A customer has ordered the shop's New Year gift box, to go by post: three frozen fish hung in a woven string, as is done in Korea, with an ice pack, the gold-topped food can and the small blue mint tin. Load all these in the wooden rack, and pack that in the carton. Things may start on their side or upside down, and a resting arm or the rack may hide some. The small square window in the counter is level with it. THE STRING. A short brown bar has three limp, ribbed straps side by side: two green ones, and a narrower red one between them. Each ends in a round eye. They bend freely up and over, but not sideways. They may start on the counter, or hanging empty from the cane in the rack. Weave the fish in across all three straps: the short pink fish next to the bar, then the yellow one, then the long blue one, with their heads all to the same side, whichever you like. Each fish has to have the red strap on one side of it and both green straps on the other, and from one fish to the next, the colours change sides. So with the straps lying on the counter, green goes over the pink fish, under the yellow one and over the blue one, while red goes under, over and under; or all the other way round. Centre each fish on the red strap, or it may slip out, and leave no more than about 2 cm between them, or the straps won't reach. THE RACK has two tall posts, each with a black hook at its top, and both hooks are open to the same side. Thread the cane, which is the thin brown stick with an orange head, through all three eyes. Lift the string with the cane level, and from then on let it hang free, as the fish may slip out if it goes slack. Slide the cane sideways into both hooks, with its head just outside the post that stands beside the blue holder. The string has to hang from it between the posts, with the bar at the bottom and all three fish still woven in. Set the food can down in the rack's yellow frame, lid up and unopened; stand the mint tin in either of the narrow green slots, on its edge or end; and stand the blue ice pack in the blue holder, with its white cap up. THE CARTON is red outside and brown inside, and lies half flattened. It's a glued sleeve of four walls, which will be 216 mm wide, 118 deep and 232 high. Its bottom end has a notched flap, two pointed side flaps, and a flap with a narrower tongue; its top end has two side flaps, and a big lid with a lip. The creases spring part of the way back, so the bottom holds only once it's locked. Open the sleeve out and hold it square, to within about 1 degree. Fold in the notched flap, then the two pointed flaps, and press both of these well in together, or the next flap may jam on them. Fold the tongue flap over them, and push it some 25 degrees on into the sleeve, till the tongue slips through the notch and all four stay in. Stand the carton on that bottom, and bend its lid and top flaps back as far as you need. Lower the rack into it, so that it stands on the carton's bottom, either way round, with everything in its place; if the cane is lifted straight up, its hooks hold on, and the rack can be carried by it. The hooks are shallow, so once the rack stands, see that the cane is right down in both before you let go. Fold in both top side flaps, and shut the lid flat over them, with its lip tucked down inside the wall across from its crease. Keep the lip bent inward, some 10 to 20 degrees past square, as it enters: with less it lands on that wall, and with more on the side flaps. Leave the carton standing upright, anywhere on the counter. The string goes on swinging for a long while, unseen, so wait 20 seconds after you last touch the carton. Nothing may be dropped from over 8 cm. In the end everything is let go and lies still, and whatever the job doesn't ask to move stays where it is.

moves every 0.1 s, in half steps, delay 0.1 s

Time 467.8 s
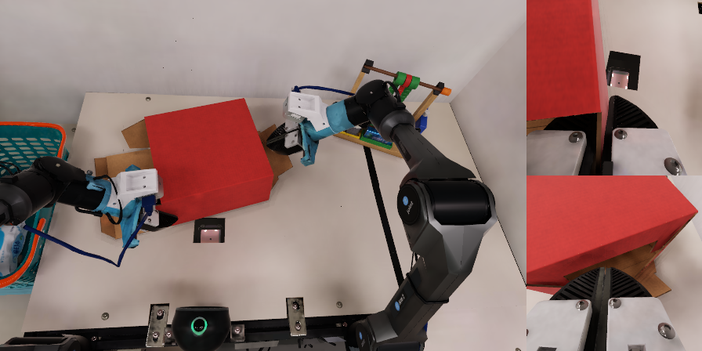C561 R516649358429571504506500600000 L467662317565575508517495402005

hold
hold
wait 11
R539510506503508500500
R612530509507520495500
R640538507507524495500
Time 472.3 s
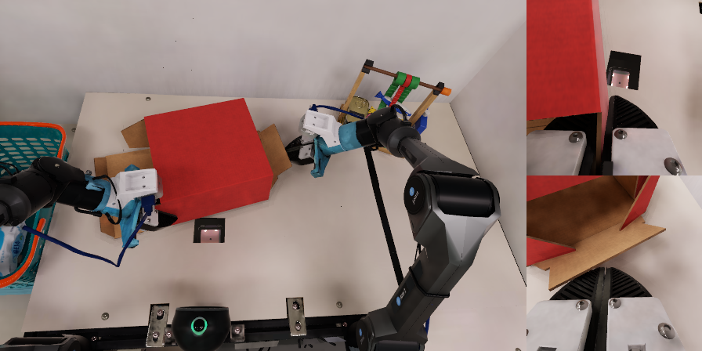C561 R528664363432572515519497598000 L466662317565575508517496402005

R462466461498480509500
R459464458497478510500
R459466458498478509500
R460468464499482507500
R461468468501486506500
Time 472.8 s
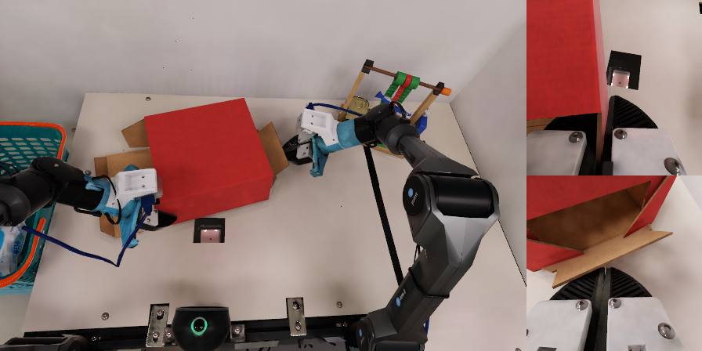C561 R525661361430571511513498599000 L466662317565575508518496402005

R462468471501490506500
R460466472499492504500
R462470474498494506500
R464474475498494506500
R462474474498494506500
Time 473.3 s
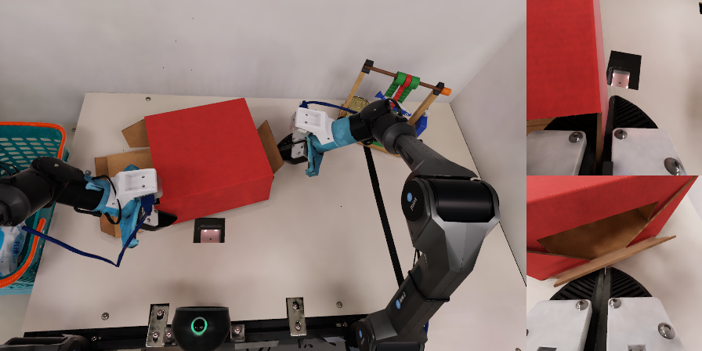C561 R521658359430571510510496599000 L466662317565575508518495402005

R460476472496494505500
R460476470496494505500
R463478469495494506500
R467480470496494507500
R473482473496494507500
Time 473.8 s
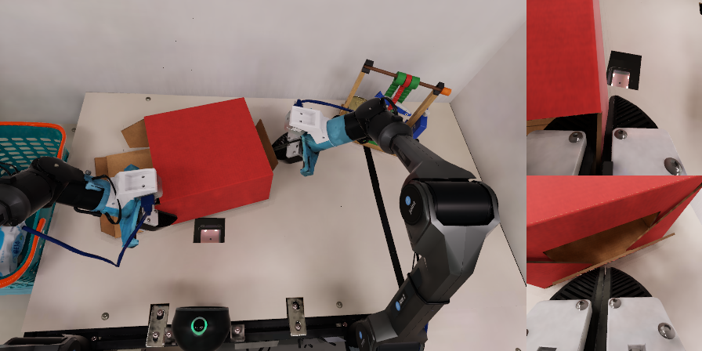C561 R518657359431571510510496599000 L466662317566575508518495402005

R473482473496492507500
R473482473496492507500
R473482473496492507500
R475482474496492507500
R475482474496492507500
R473482473496492507500
R473482473496492507500
R473482473496492507500
R473482473496492507500
R475482474496492507500
R478484477495494506500
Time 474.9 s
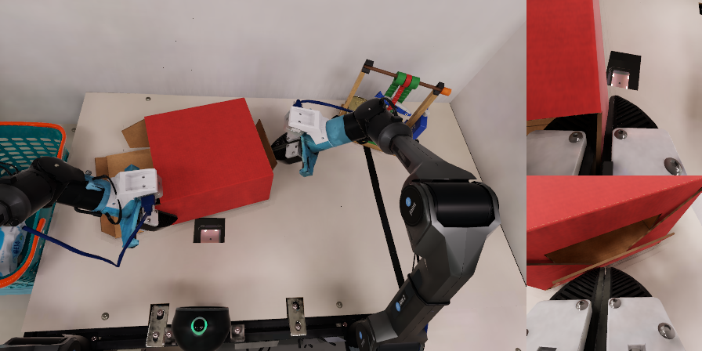C561 R518657358430571510510496599000 L466662317566575508518495402005

R484488482496494505500
R489492485497496503500
R490492487
R490492487
R490494487
R490494487
R492496491
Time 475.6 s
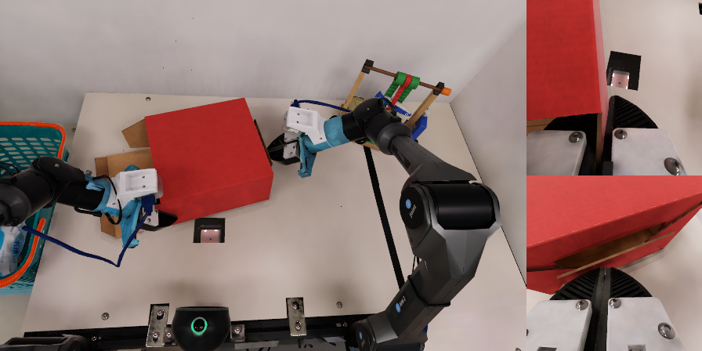C561 R516655357429570509509496600000 L467662317566575508517495402005

R494496492
R494496492
R494496492
R494496492
R494496492
R495496493
R497498495
hold
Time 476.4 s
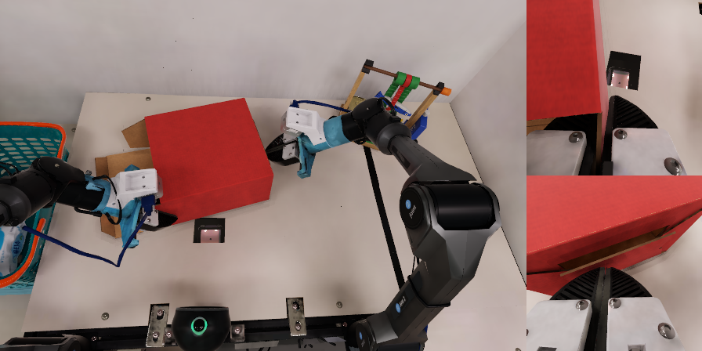C561 R515655356429570508508497600000 L466662317565575508517495402005

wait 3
R496502499 L500500500503500500496
R492502501 L501500498504500501496
R487502497
R487502494
R493502499
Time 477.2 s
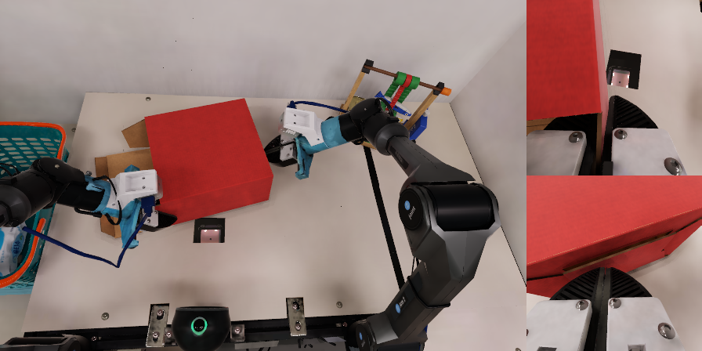C561 R514655354428569506506498600000 L466662317565575508517496402005

R497504503 L503496500
R501504506 L503496500
R502504507 L504496501
R502504507 L503496503
R502504507 L504496501
R502504507 L504496501
R502504507 L504496501
R502502507 L502496501
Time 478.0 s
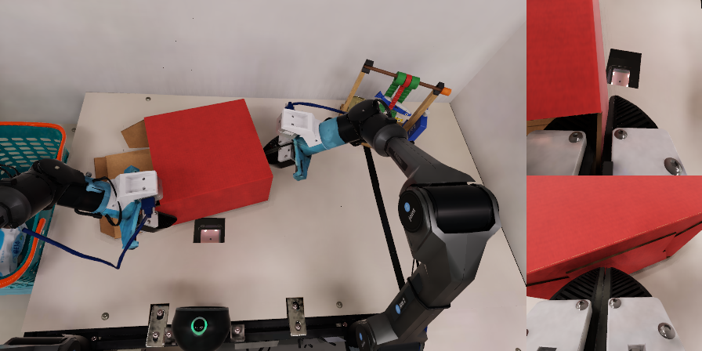C561 R513655354428569506506498600000 L466663316565576509517497402005

R502502504 L503494500
R502502504 L503496500
R502502504 L503496500
R502502504 L503496500
R502502504 L503496500
R503502503 L503496500
R503502503 L503496500
R503502503 L503496500
R503502503 L502496501
R503504503 L502496501
R499504502
R493504502
R491504498
R487504494
R488504493
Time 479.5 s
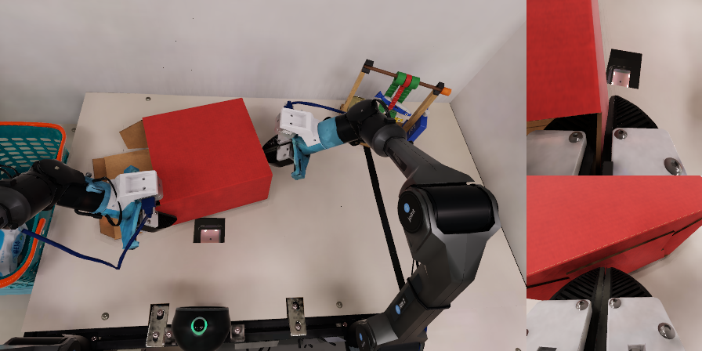C561 R512655355429569508508496600000 L466663317565576510518497402005

R489504491
R490504490
R490504490
R490504490
R490504490
R490504490
R490504490
R490504490
R490504490
R493504489
R493504489
R493504489
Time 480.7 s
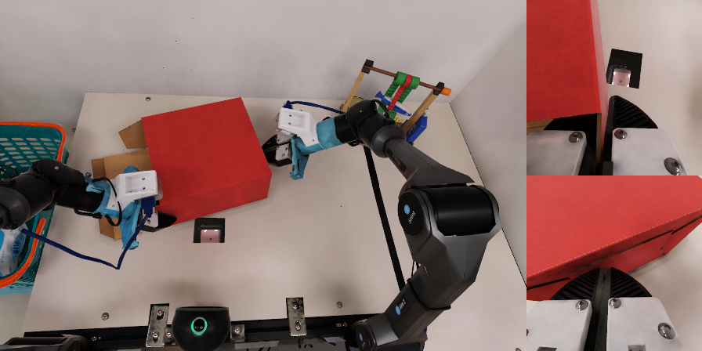C561 R512655355429570510509495599000 L466663317564576510518497402005

R489504488
R485504487
R482504485
R478504482
R480502481496496502500
R484502482495496503500
R486502483495496503500
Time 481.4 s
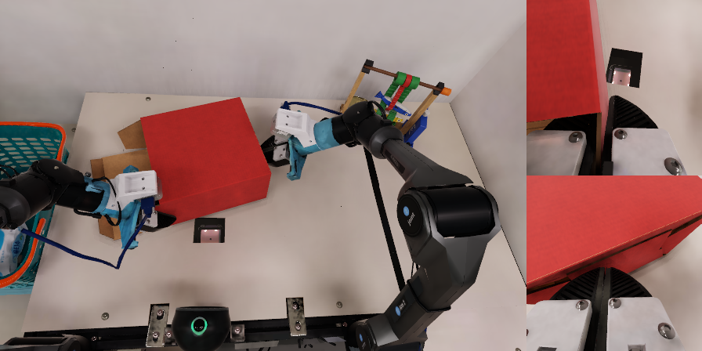C561 R511655355429570511510495599000 L466663317564576510518497402005

R487502484496494502500
R487502484496494502500
R487502484496494502500
R487502484496494502500
R487502484496494502500
R488502483496494502500
R487502484496494502500
R487502484496494502500
R487502484496494502500
R488502483496494502500
R483502483496494502500
R480502483496496502500 L504500498503500500496
R475502480496494502500
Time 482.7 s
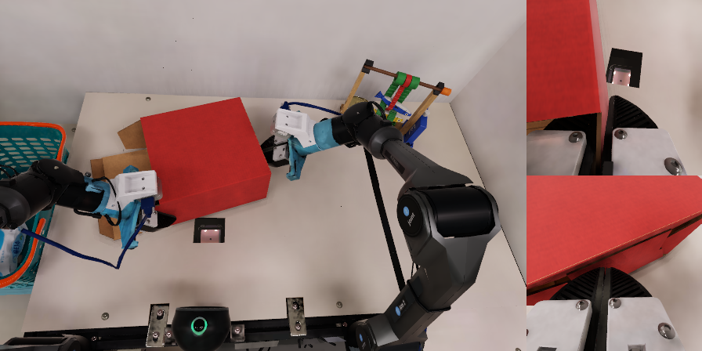C561 R510655355429570511510495599000 L466663317564576510518497402005

R475502477496494502500
R476502475495494503500
R479502475495492503500
R479502475495492503500 L504500498
R479502475495492503500 L504500498
